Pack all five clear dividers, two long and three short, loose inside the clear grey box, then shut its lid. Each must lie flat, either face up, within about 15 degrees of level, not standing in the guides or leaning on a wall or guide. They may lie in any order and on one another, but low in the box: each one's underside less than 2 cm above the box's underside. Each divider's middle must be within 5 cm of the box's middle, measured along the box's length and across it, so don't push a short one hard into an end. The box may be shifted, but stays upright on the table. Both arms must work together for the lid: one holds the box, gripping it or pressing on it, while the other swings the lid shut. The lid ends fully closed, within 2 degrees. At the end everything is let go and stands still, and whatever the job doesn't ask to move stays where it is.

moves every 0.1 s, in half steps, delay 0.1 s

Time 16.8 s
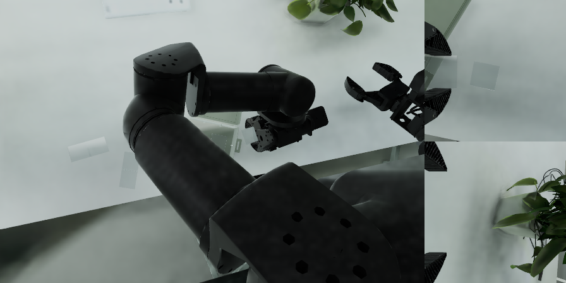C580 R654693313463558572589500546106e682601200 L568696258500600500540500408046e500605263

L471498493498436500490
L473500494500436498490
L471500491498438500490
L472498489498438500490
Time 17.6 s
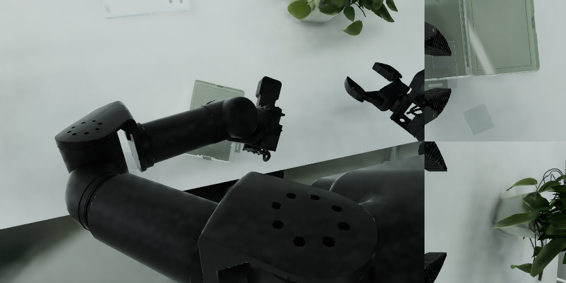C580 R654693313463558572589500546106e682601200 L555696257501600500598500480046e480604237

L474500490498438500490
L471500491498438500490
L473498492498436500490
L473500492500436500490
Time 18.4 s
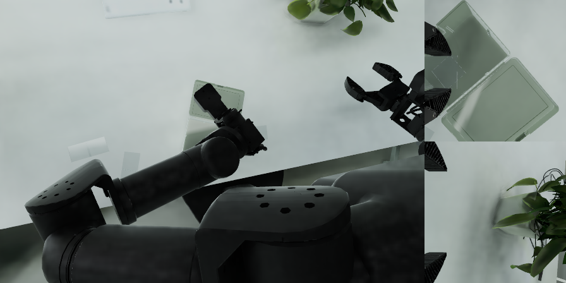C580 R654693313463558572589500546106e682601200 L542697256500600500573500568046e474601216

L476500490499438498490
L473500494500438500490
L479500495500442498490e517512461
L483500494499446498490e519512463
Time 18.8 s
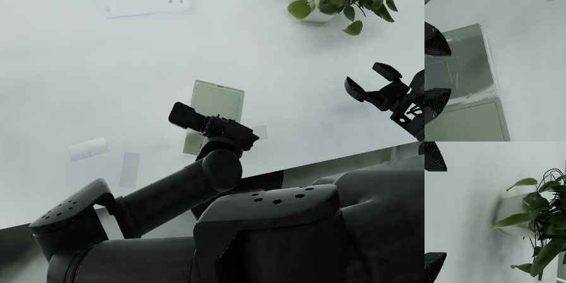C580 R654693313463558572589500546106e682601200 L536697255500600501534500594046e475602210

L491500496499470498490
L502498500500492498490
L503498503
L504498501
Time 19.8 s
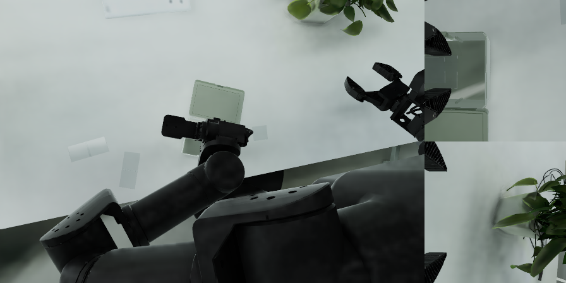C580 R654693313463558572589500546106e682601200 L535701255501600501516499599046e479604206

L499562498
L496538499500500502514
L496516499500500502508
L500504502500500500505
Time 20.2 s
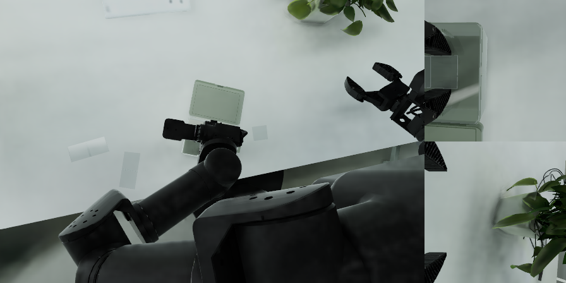C580 R654693313463558572589500546106e682601200 L535711254500600500514500599051e482608206

hold
hold
L497502503
L497502503
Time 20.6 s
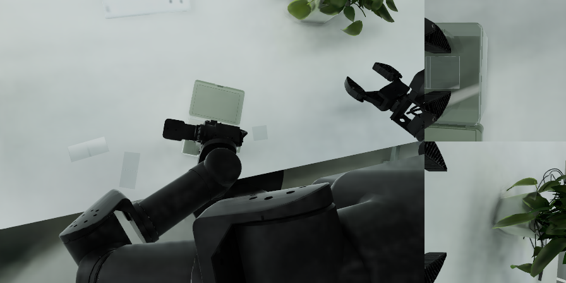C580 R654693313463558572589500546106e682601200 L535711254500600500514500599054e483608206

L497500503
hold
hold
hold
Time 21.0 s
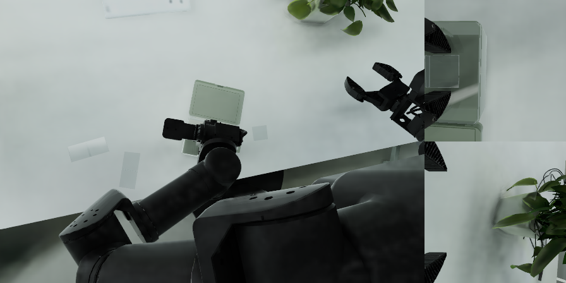C580 R654693313463558572589500546106e682601200 L535711255500600500514500599054e482608206

hold
L500458500
L500414500
L536422504500526498510
L568446508500550498510
L584474510500560498508
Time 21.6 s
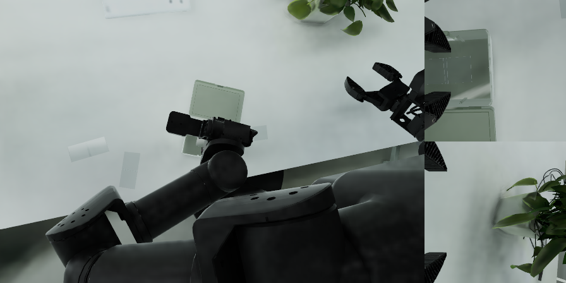C580 R654693313463558572589500546106e682601200 L538698255500600499527501596058e480606208

L590490511500564498500
L586498510500566500500
L585498514502566500500
L585504514502564500500
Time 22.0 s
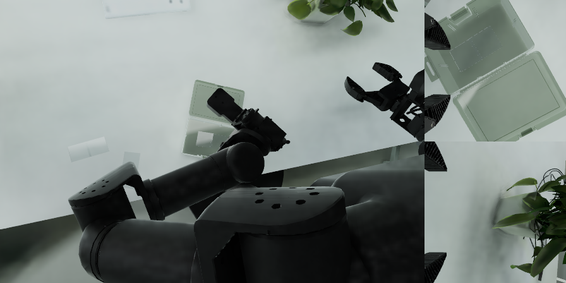C580 R654693313463558572589500546106e682601200 L556696256500600499568500573063e485611218

L585508514500564498500
L586532512500564500500
L585552516502564500500
L566564509502548500500
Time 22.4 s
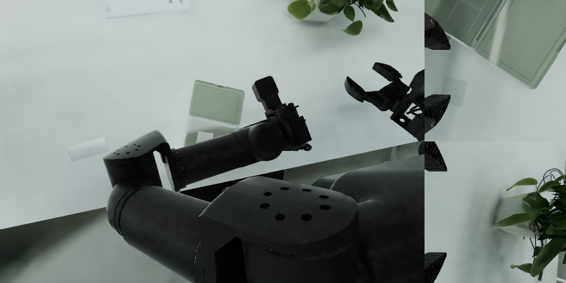C580 R654693313463558572589500546106e682601200 L572699259501600500592500539063e493616230

L541568510501532502500
L518544500500516502500
L504512501
hold
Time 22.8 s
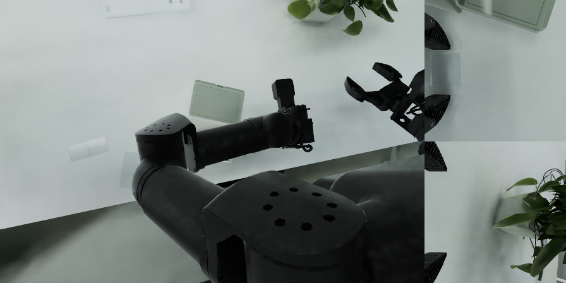C580 R654693313463558572589500546106e682601200 L582710260501600500599499514063e503619239

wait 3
L500506498500500500493
L498510500500498500493
L496514499500498502495
L499514498
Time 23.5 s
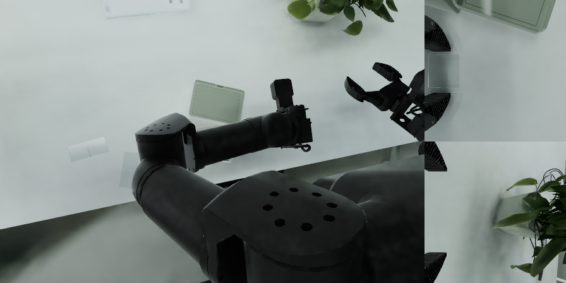C580 R654693313463558572589500546106e682601200 L581712260500600500599500514058e503619239

L501510496
L501508496
L501508496
L501508496
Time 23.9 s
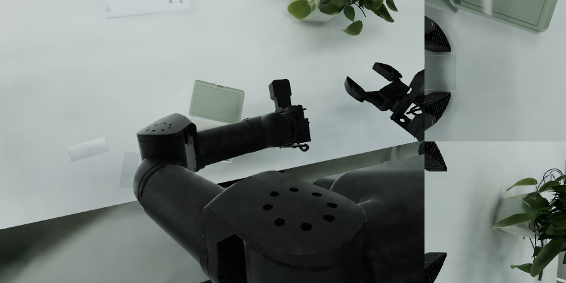C580 R654693313463558572589500546106e682601200 L581714260500600500599500515057e504620239

L501508496
L500500500
L500500500
hold
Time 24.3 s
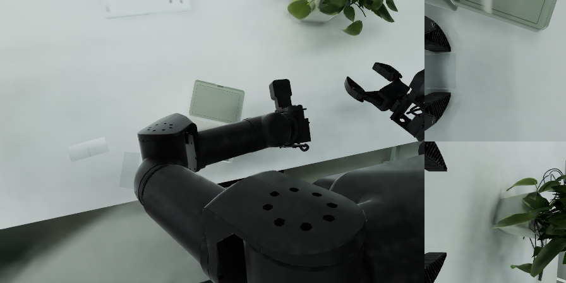C580 R654693313463558572589500546106e682601200 L582714261500600500599500515058e504620239

hold
L500500500500500500479
L500500500500500500479
L498502500500500500484
L498500500500500500490
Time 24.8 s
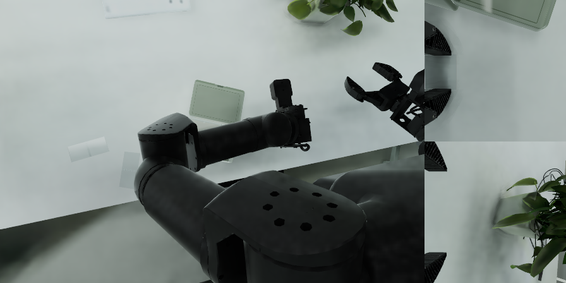C580 R654693313463558572589500546106e682601200 L582713261500600500599500514047e504620239

L498500500500500500490
L498502500500500500490
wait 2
L484466496500486500490
L469430493500472500490
L458430486500454498490
L449444482500440498490
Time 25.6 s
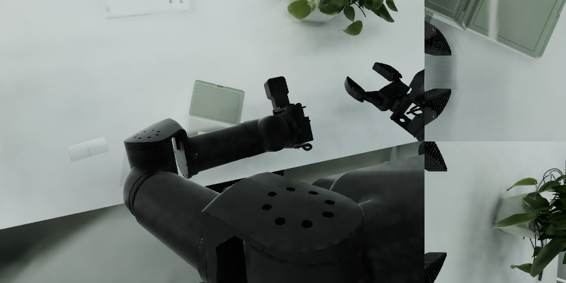C580 R654693313463558572589500546106e682601200 L577705261499600501596500529047e498618235

L440464476499436498490
L444472476499436498490
L442482478498436500490
L444488476499438498490
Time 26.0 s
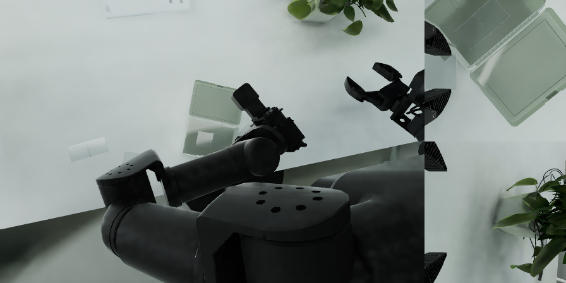C580 R654693313463558572589500546106e682601200 L564698258499600501572500569047e490615221

L443496478499438498490
L443498478498436500490
L449500482498440500490
L455500483500446500490
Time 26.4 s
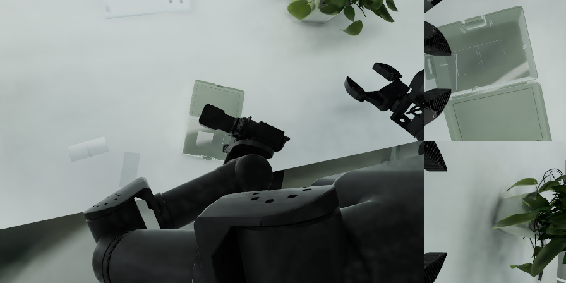C580 R654693313463558572589500546106e682601200 L552697255500600501533500594047e488613209

L474500488500470500490
L496498493499494498490
hold
hold
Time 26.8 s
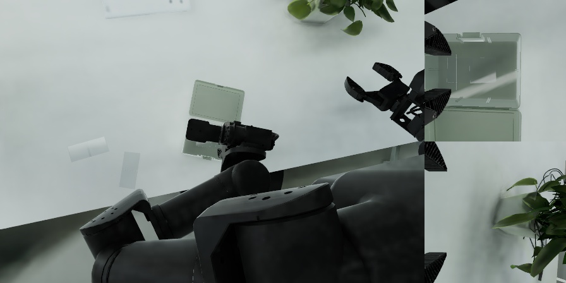C580 R654693313463558572589500546106e682601200 L547697253500600500516500599047e488612205

hold
hold
L499530498
L497562497
L496566493
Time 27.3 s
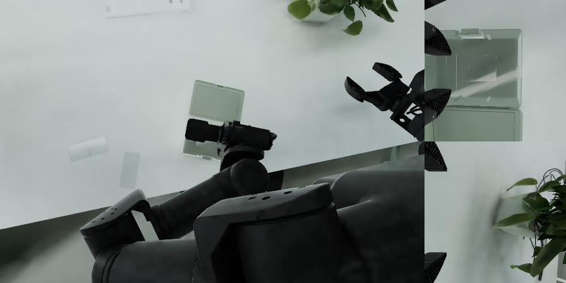C580 R654693313463558572589500546106e682601200 L547701253501600501516499599047e488612205

L497558495
L499536498500500502514
L497516497500500502508
L500504498500500500505
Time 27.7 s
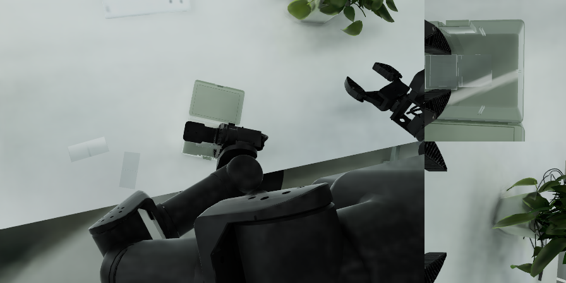C580 R654693313463558572589500546106e682601200 L547710253500600501516499599052e491614205

hold
hold
hold
L500460498
L500418498
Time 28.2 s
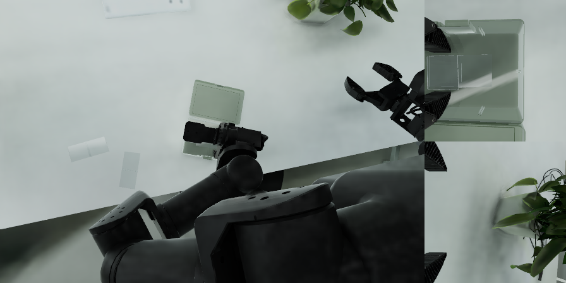C580 R654693313463558572589500546106e682601200 L546709253500600500516500599055e490613205

L465426500500494500509
L426450499500490498509
L396476498502486500507
L390488497502484500500
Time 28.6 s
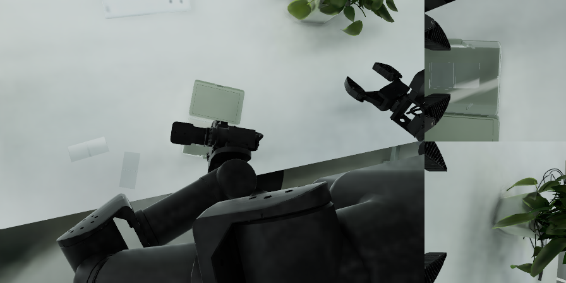C580 R654693313463558572589500546106e682601200 L536697252500600500511500599062e480605203

L384494493500482502500
L384494497500482502500
L384498497500484502500e453416491
L381500499501486502500e457414498
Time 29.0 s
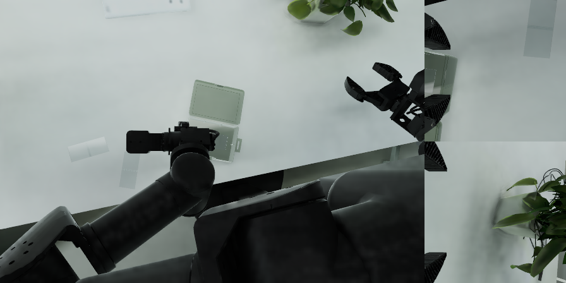C580 R654693313463558572589500546106e682601200 L513696251501600500498500600064e467588202

L380506494500484502500
L378510494499484504500
L378516496501486504500
L380520494499486504500
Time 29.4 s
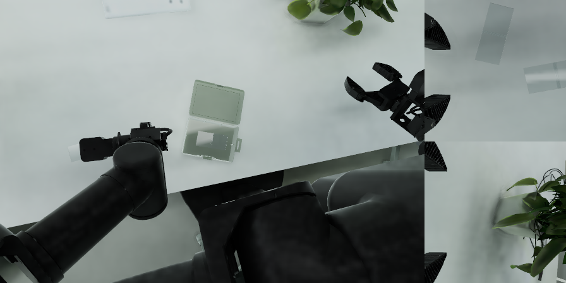C580 R654693313463558572589500546106e682601200 L490698250501600501486500599064e460572204

L379524492499486504500
L380528494500488502500
L381532490498488501500
L381532492499486504500
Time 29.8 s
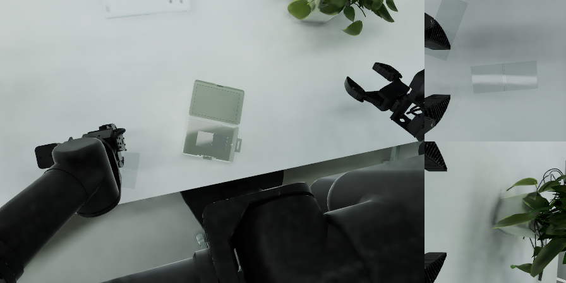C580 R654693313463558572589500546106e682601200 L467704248501600500477500597064e458566207

L402532497500486502500e523556456
L420534500500490502500e530570450
L456520494501492502500
L484504500
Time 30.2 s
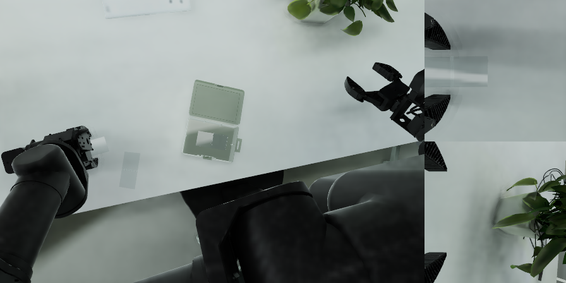C580 R654693313463558572589500546106e682601200 L450710247500600499470501595064e462575201

L497498505
hold
hold
L500506498500500500494
L501510496500500498494
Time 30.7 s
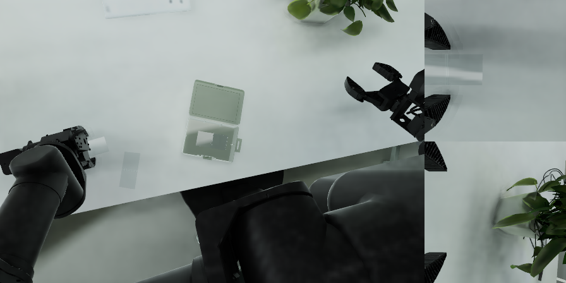C580 R654693313463558572589500546106e682601200 L448711247499600500470500595063e462576200

L501514494
L499514496e520532478
L500510498e520532476
L500506500
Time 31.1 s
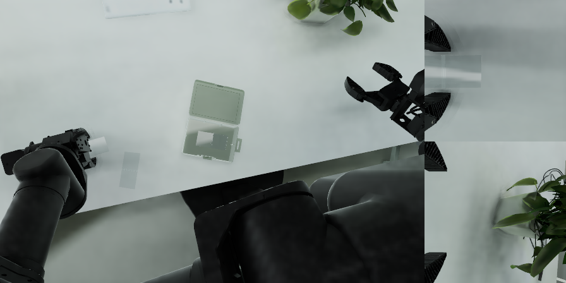C580 R654693313463558572589500546106e682601200 L449713247500600500470500595058e464580198

L496504501
L498506500
L500508500e512520491
L500508500e515522489
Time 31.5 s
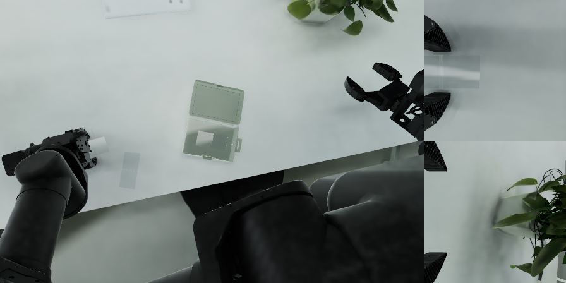C580 R654693313463558572589500546106e682601200 L448714247500600500470500595058e466582197

L500500500500500500500
L500500500
hold
hold
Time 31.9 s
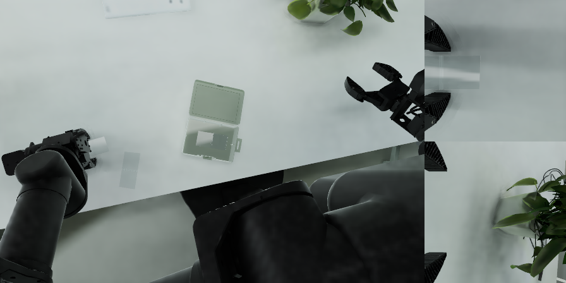C580 R654693313463558572589500546106e682601200 L448714246500600500470500595058e466582197

L500498500500500500479
L500496500500500500479
L500498500500500500484
L500498500500500500491e506506493
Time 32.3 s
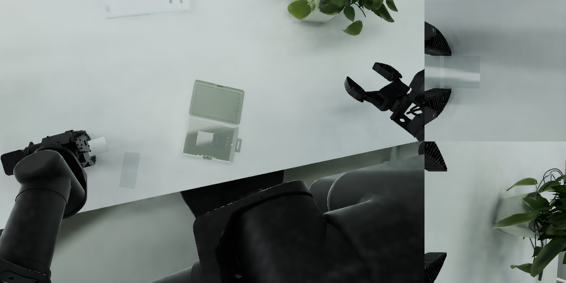C580 R654693313463558572589500546106e682601200 L448713246500600500470500595046e466582197

L500500500500500500491e506506493
L502502500500500500491
hold
hold
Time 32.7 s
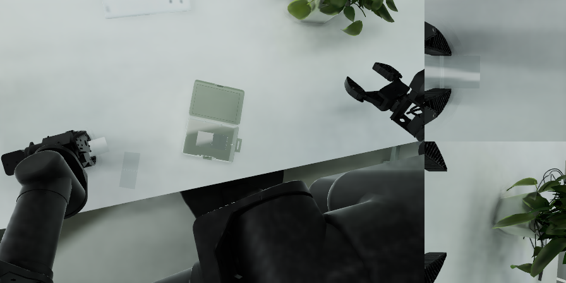C580 R654693313463558572589500546106e682601200 L448713246500600500470500595046e466582196

hold
hold
hold
hold
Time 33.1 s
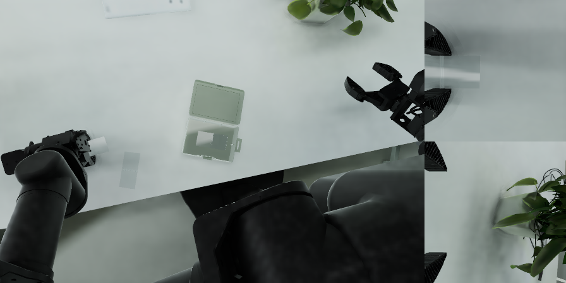C580 R654693313463558572589500546106e682601200 L448713247500600500470500596046e466581196

L526472502500502500490
L552446504500506500490
L589448507500514498490
L610462503500516498490e511490463
L622468504499518498490e519510461
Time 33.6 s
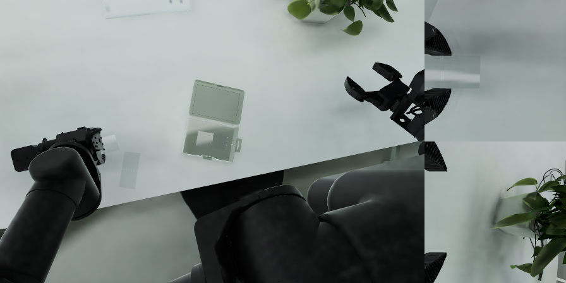C580 R654693313463558572589500546106e682601200 L460704248499600500476500597046e464574194

L621468508501514496490
L622472513503516497490
L624480505499518498490
L627484510499518498490
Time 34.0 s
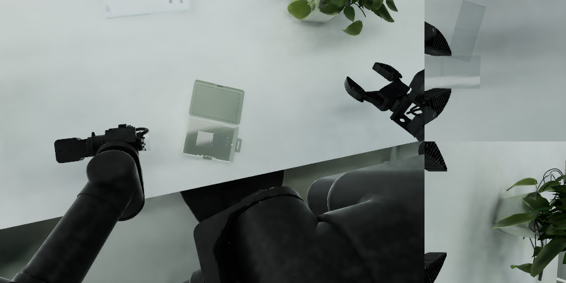C580 R654693313463558572589500546106e682601200 L483698250499600500487500599046e467578190

L628486516501518496490e532562493
L631494512501518494490e544572490
L629498512501518496490
L627500512500520498490
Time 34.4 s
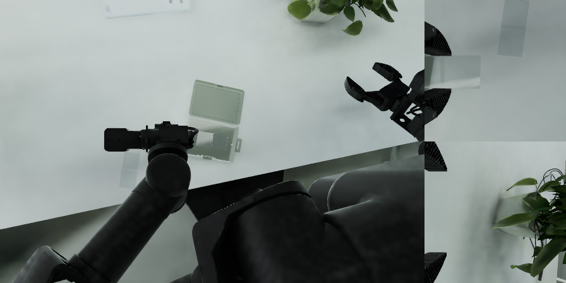C580 R654693313463558572589500546106e682601200 L507696252499600499501501600046e474590190

L628500514501520496490
L617502511501516496490
L603502508500516498490
L559502504500510498490
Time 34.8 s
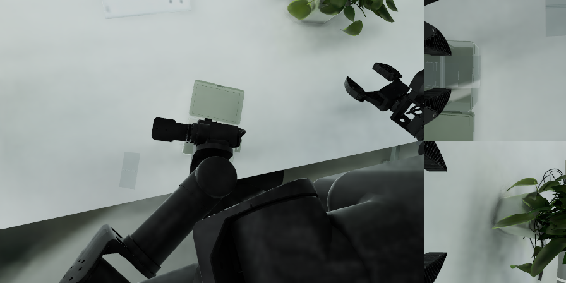C580 R654693313463558572589500546106e682601200 L531696254499600500514500599046e484604191

L520502501
hold
hold
hold
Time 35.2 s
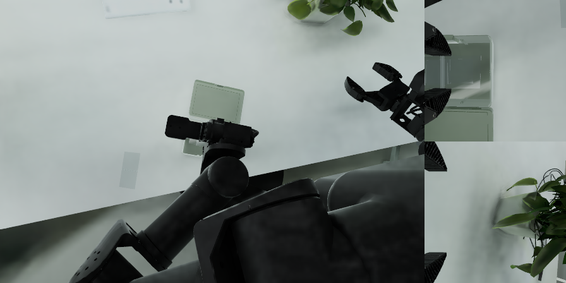C580 R654693313463558572589500546106e682601200 L536696254500600500516500599046e488607192

L500530498
L502560499498498500490
L503564497
L500556500
L500534500500500500514
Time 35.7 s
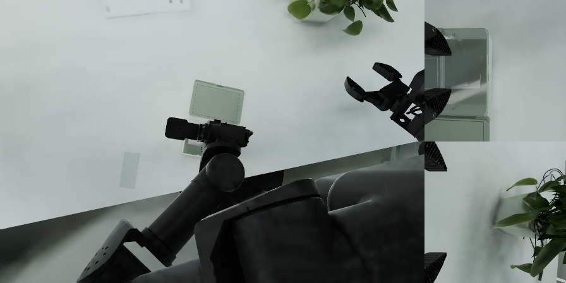C580 R654693313463558572589500546106e682601200 L536706254500600500515500599046e490610193

L500514498500500500508
L504504501500500500505
L504502501
hold
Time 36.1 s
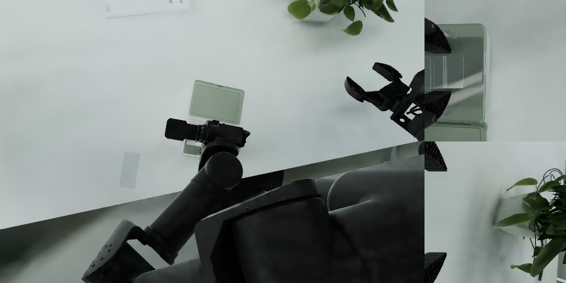C580 R654693313463558572589500546106e682601200 L536710254500600500515500599054e492610193

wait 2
L500458498
L500416500
L471426491502526499510
L442454478502550499510
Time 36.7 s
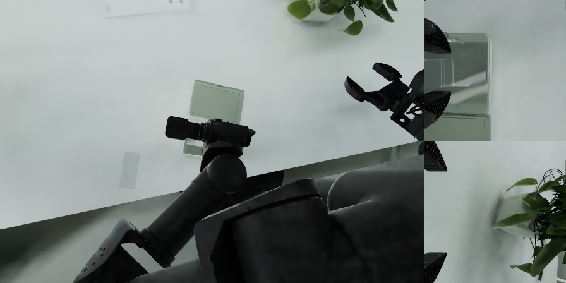C580 R654693313463558572589500546106e682601200 L535700254500600499519501598055e487606193

L417478468500560502508
L419490469500562500500
L415500468500562502500
L413504467500562502500
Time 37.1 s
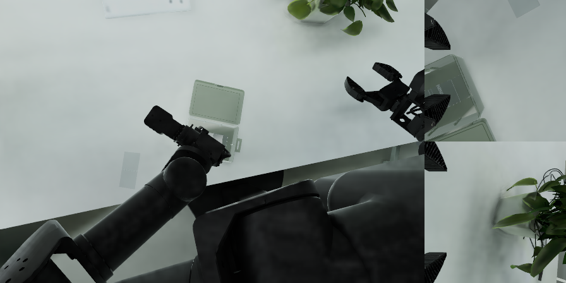C580 R654693313463558572589500546106e682601200 L520696247501600500559499581063e468586198

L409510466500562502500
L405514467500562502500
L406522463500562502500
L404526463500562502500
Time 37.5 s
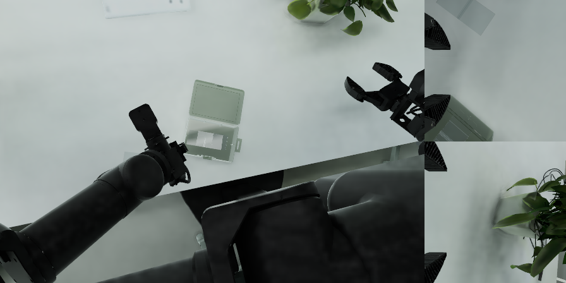C580 R654693313463558572589500546106e682601200 L503699240501600501589498545063e459570205

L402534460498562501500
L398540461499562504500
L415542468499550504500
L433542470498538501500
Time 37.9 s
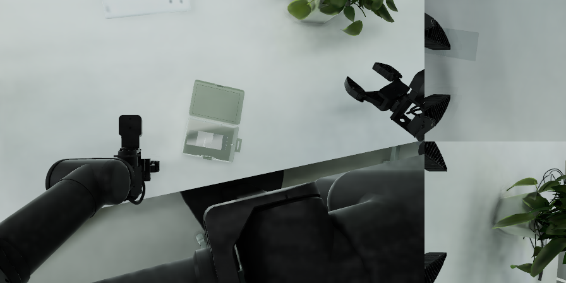C580 R654693313463558572589500546106e682601200 L483706233501600500600500499063e458566207

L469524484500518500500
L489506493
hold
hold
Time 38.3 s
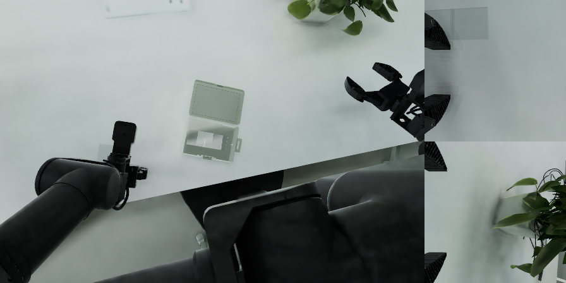C580 R654693313463558572589500546106e682601200 L477710231500600500599500487063e458568207

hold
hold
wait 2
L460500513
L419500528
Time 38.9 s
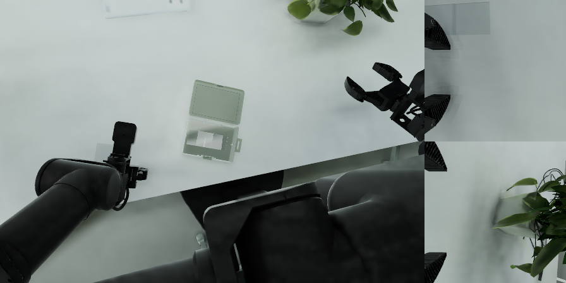C580 R654693313463558572589500546106e682601200 L476711230501600500599499487063e458567207

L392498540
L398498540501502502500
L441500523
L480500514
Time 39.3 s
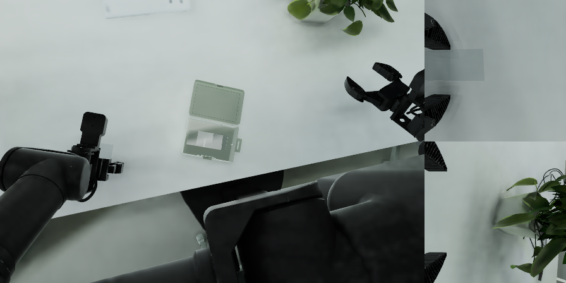C580 R654693313463558572589500546106e682601200 L459710236501600499599499486063e458567208

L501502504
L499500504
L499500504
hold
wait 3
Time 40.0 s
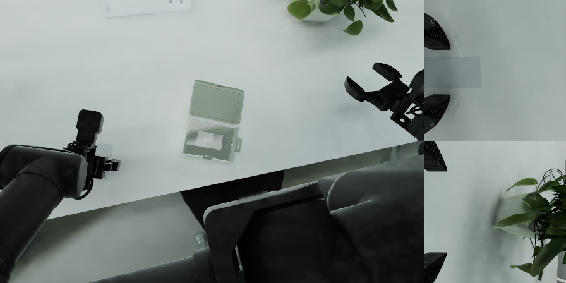C580 R654693313463558572589500546106e682601200 L458711237500600500599500486063e458568208

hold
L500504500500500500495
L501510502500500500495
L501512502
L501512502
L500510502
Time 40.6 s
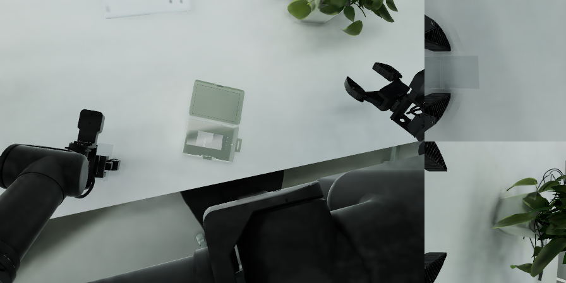C580 R654693313463558572589500546106e682601200 L458713237500600500599500486059e459570207

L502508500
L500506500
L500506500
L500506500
